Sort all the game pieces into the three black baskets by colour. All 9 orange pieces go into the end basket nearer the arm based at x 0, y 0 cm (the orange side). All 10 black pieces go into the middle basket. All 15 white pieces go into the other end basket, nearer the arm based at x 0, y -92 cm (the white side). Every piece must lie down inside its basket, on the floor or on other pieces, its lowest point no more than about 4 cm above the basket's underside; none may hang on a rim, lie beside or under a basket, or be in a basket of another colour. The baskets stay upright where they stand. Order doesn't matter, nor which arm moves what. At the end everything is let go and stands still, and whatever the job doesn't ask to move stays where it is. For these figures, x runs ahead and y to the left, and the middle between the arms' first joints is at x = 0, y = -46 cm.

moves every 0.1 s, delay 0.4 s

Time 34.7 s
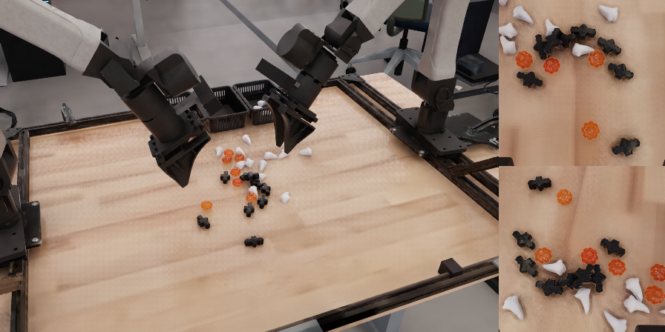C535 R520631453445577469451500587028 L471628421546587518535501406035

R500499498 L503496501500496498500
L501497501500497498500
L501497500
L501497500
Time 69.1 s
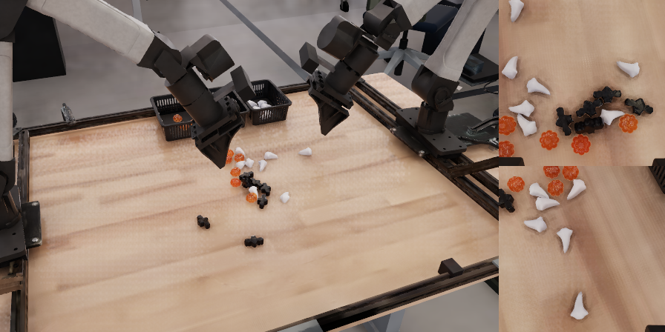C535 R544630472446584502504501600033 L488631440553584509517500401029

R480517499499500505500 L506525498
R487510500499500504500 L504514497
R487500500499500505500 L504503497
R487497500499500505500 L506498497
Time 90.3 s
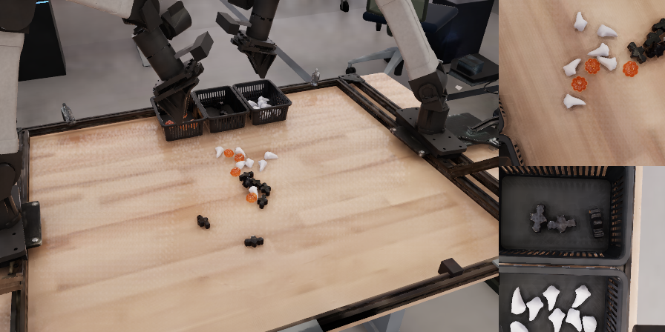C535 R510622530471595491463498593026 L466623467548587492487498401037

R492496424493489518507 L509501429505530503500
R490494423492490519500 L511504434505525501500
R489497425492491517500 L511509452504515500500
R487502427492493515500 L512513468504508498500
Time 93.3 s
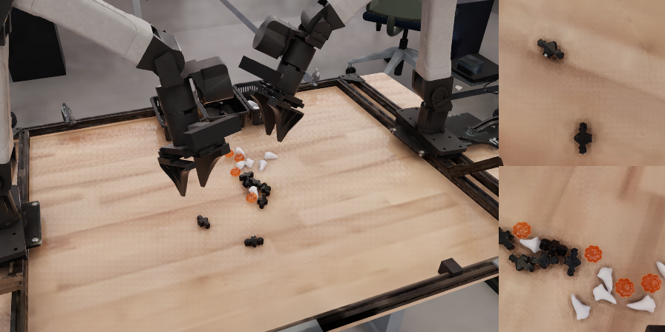C535 R516630464458584465437500577033 L476631417525592470424499435042

R484497492500501503500 L506503491
R480503489501502503500 L510509488
R479510487 L511515486
R488526490501501500500 L510527489
R495538495501500499500 L507535493499499501500
R499529500 L502530496
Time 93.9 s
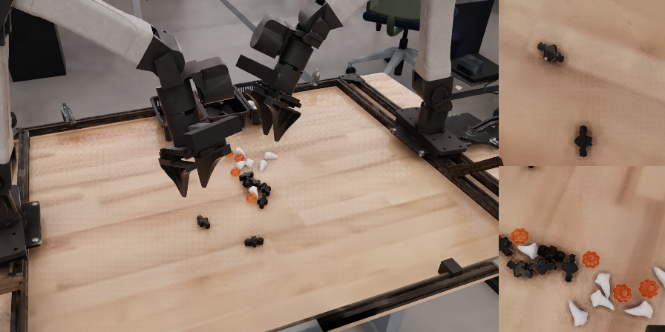C535 R513630463457583465437501578033 L477631415526592470423500436042

R502519501 L497522498
R502508501 L496512498
R500504501 L496509498
R502505501 L494509497499500503500
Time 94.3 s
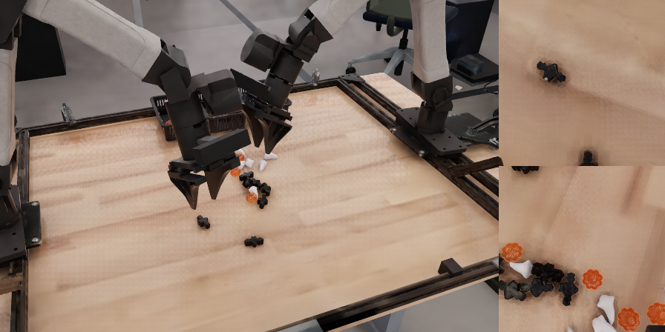C535 R509637459458584465437501578033 L481636412527591470423502437042

R504505502 L493509497499500503500
R505505502 L492509497499500504500
R504504502 L493508497499500503500
R502502501 L496505498
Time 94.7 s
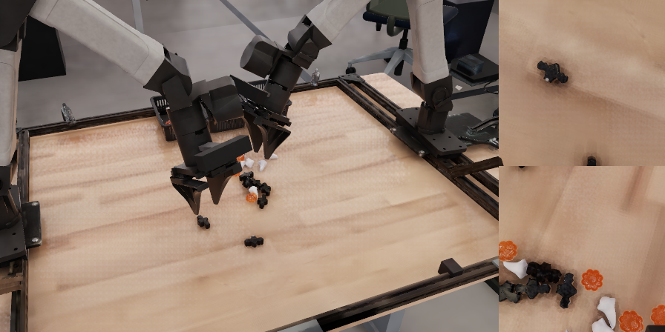C535 R509639459458583465437501578033 L482638412528591470423503436042

L498501499
hold
hold
hold
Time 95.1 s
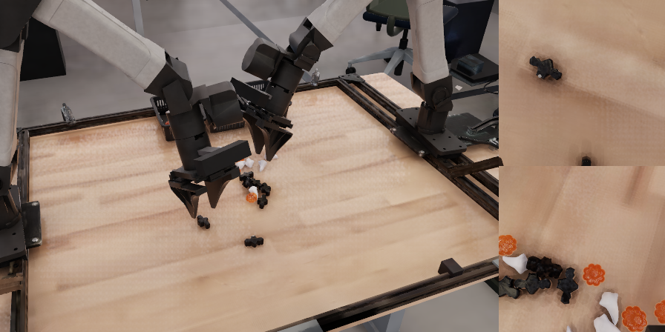C535 R510640459458584465437501578033 L480640412526592469423500436042

hold
R500504500 L501504499
R500509500 L501509499
R499511500 L501512500
R499513500 L500513500
R499512500 L500510500
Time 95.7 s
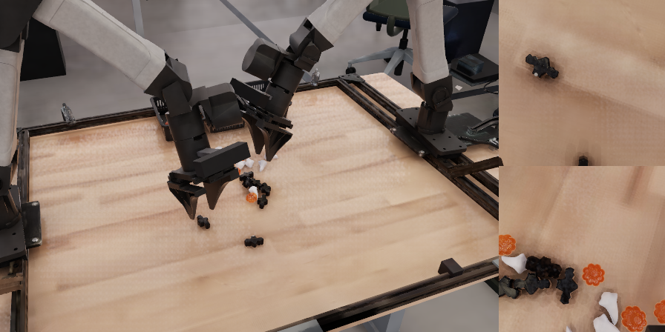C535 R510640459458584466437500578033 L480640412525592469423500436042

R500511500 L502507500
R500508500 L502504500
R500506500 L502503500
R500504500 L501502500
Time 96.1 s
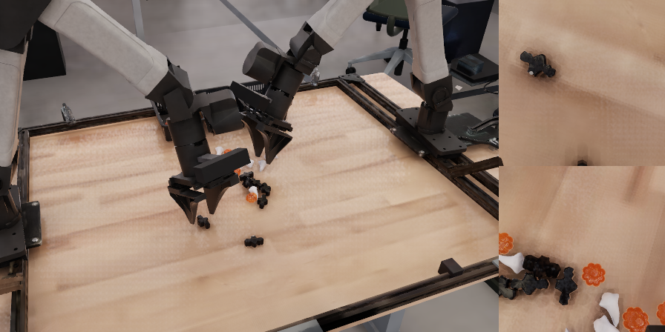C535 R510642459457584466437500578033 L480644411525592469423499436042

R500504500
R501504500
R501503500
hold
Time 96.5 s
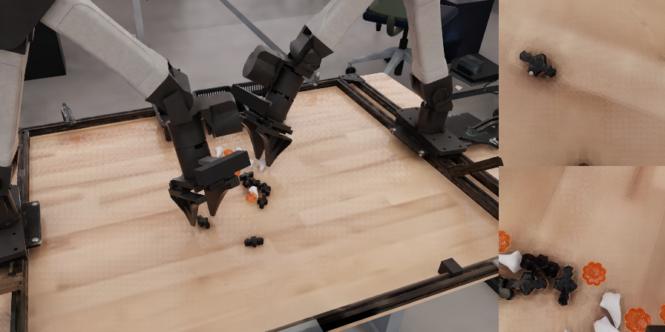C535 R510644459457583466437500578033 L480644412526592469423500436042

hold
hold
hold
hold
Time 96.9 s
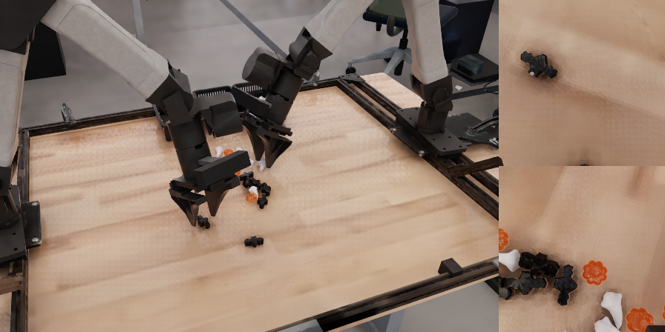C535 R510645459458584466437500578033 L480645412526592469423500436042

R500500500500500499467 L500500500500500500460
R500500500500500499467 L500500500500500500460
R500500500500500499480 L500500500500500500473
R500499500500501499486 L500500500500500501483
R500499500500501500486 L500500500500500501484
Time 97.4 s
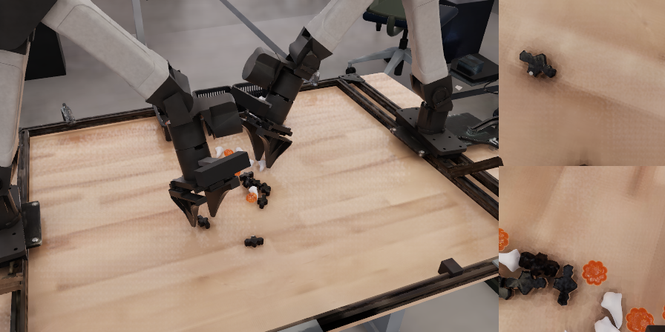C535 R510645459458584466437500578027 L480645412526592469423500436035

R499499500500500500486 L500500500500500500484
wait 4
R498480500 L502484502500500499490
R496461500500500503490 L504469504501500498490
R498441507499500504490 L503449512500498497490
R500426514498500506490 L504431521499497495490
R501432539497503506490 L503432544497490493490
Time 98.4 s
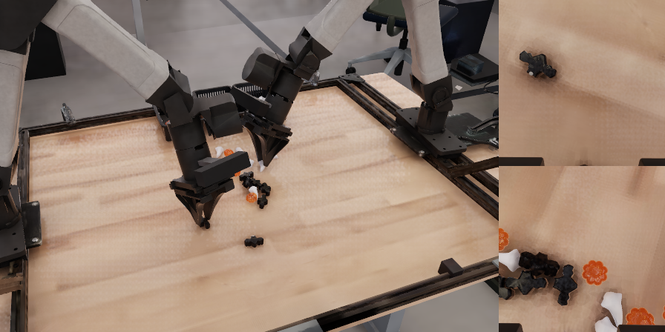C535 R510645459458584466437501578015 L480645412526592469423500436017

R502447562497506506490 L501444564496484494490
R506469580497508504490 L499467579494476494490
R509482583498508503490 L501484583493471494490
R507490577496506503490 L504493581492469492490
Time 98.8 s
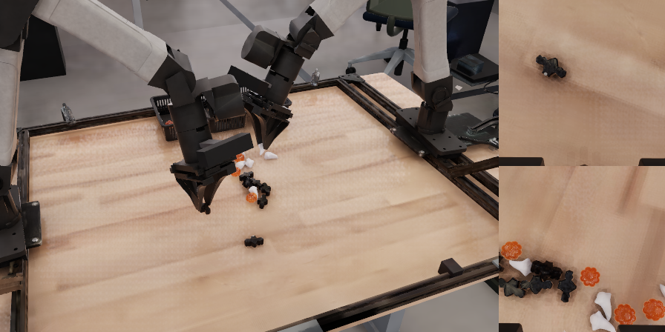C535 R509630461456583465438500578015 L482634415527591468425500434017

R502492574496506504490 L507493580492467490490
R496491574496505506490 L511487582495465486490
R495495575496505507490 L515480586497463483490
R495505556498502507490 L516479591501462483490
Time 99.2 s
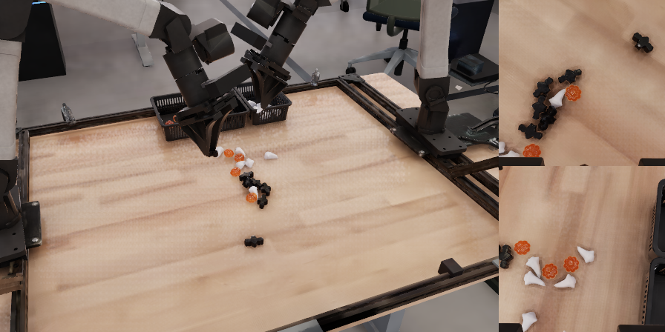C535 R509622488449581471450500587015 L483624442543587475447501415017

R494512538499499507490 L515480595502462484490
R492518524500498506490 L514483596504463485490
R489520519500497507490 L511484597505464486490
R491521516500498506490 L510502588505468488490
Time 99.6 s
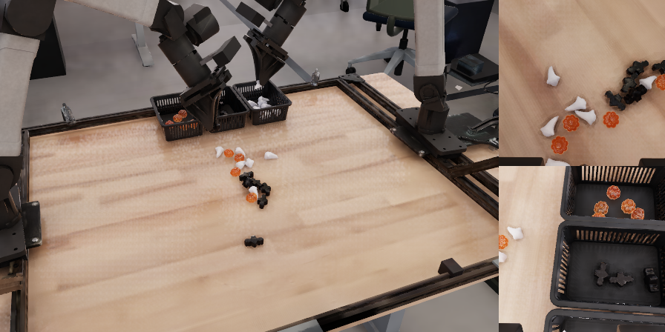C535 R509621515442578475462501593015 L482624468557581488482498402017

R495522512500499506490 L510518579505472490490
R496521507501499505490 L507536553503481494490
R497522503500498504490 L503545533501488497490
R497518503500498504490 L502534517502494498490
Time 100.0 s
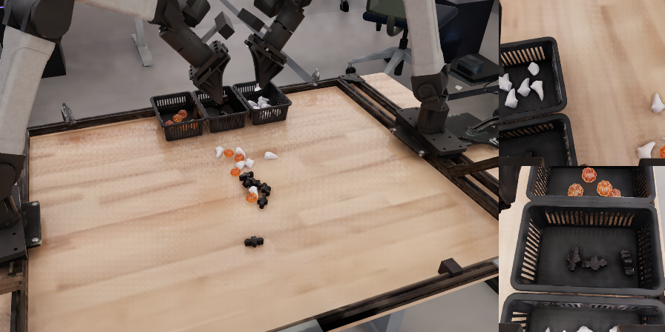C535 R509628523442577474463503593015 L485622496567573512519499402017

R497514503501498504490 L501523511503496498490
R498510502501499504490 L500509510504497498514
R498509502501499504490 L500501510504497498512
R498507502500499503490 L499498508503498500511
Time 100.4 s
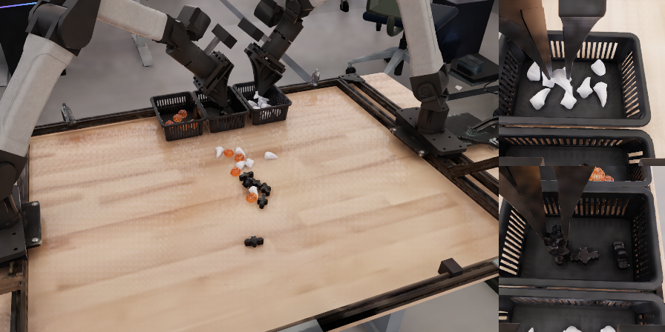C535 R508635525441576474463503593015 L486636510567570524536497407017

R500506501 L497497506
R500504500500499502514 L497473507503498500500
R500502501500499503512 L497450508505498498500
R500501501500499503511 L497430500505504499500
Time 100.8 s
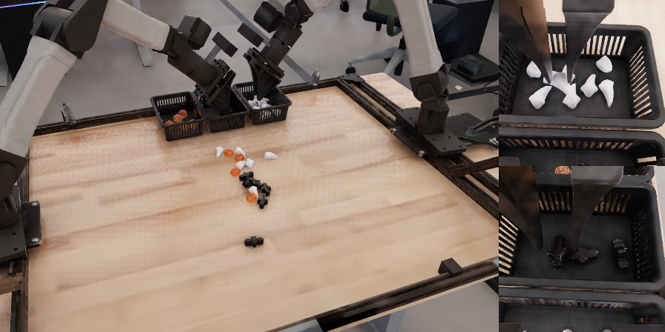C535 R508638526440576474463502593015 L487639511568569526537498407030

R500500500 L497411492505509499500
R499483502501499503500 L495420461504523503500
R497465504502499504500 L492442430501535507500
R499450501503501503500 L489470407500547514507
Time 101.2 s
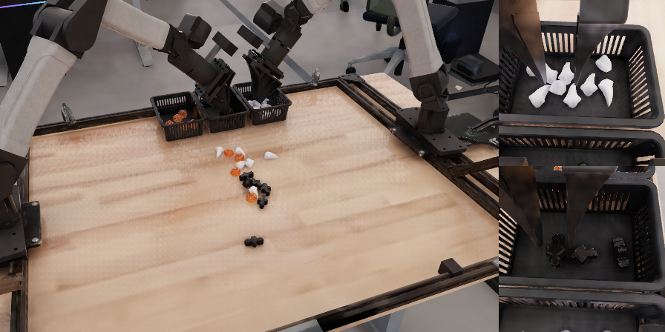C535 R507639526440575474463502593028 L487638511567570525537497407027

R501435500503503503500 L488492396500555519507
R509436483504505499500 L487506400503560523507
R518447466503508494500 L485507408507561524500
R523469443502512490500 L496505417511562522506
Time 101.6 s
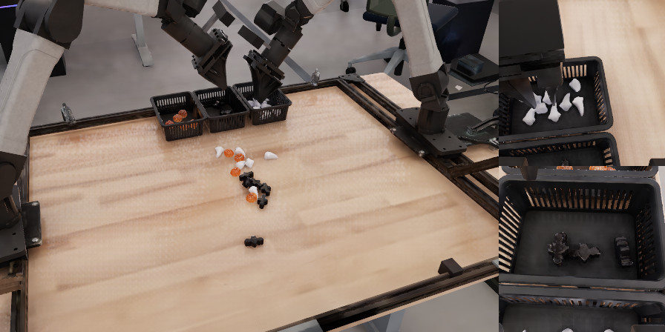C535 R508638526440575473462503592026 L487618502570570514518502402029

R525487427502515488500 L509506425513563520500
R530504421501519483507 L524507431516562516506
R530509424502522482507 L530511435517560515500
R527510430503524484507 L529513442516552512500
